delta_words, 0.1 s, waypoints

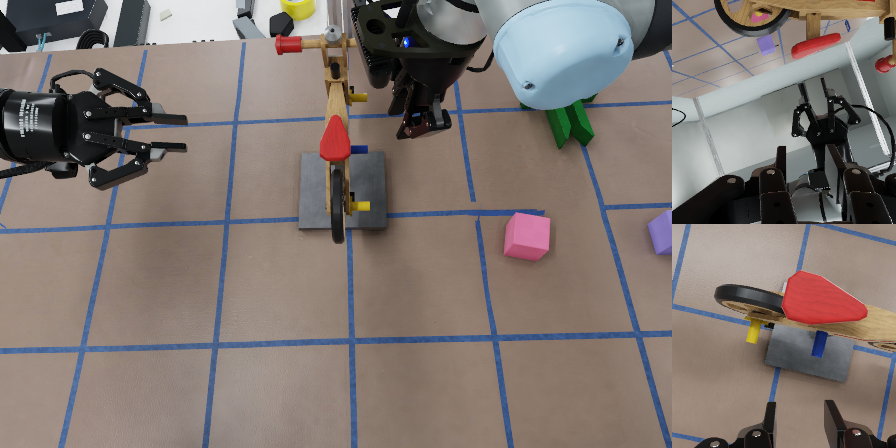R 60 494 370, -20 98 5, -24 -10 97, 35. L -210 424 309, 97 24 7, 1 -33 94, 30. Camera 801, -5 91 41, 100 6 0

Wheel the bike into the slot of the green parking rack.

R left 2 away 3 tipaway 1 ccw 3 L down 1 tipaway 0 close 1
